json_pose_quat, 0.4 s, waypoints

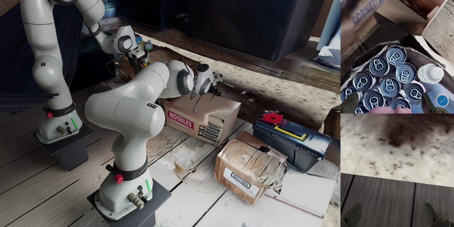R 890 -64 181, 59 9 -80, 14 -99 -1, 88. L 521 272 326, 18 -10 -98, -71 -70 -5, 88. Camera -296 -744 921, 61 56 -56, 68 -74 0
{"right": {"position": [0.890, -0.064, 0.181], "rotation": [0.025, -0.947, -0.065, -0.315], "gripper": 0.088}, "left": {"position": [0.521, 0.272, 0.326], "rotation": [0.014, 0.917, -0.384, 0.102], "gripper": 0.088}}

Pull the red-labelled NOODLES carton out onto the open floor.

{"right": {"position": [0.862, -0.060, 0.163], "rotation": [0.022, -0.961, -0.067, -0.268]}, "left": {"rotation": [0.013, 0.917, -0.385, 0.102]}}
